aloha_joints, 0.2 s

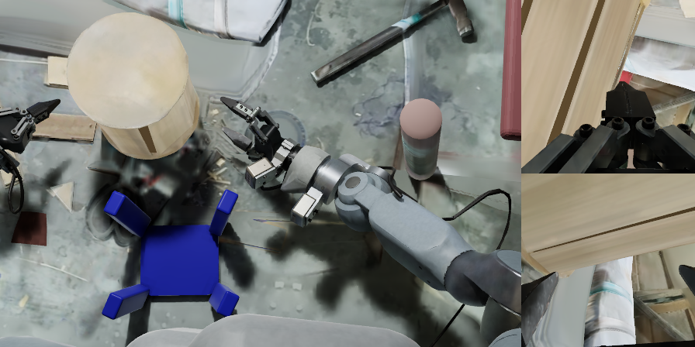R joints -36 75 -52 46 -46 18 36, 453 134 120, 48 86 -15, 28 1 96, 99. L joints 58 -40 0 -41 120 17 -60, 439 422 136, 67 -63 -40, 54 78 -32, 0. Camera 106 31 1441, 18 2 -98, 10 -99 0
[1.019, -0.695, 0.001, -0.723, 2.099, 0.295, -1.042, 0.00, -0.624, 1.301, -0.909, 0.808, -0.808, 0.313, 0.622, 0.98]

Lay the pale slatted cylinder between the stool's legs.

[0.985, -0.719, 0.006, -0.671, 2.114, 0.328, -1.059, 0.00, -0.620, 1.328, -0.902, 0.775, -0.794, 0.327, 0.617, 0.98]
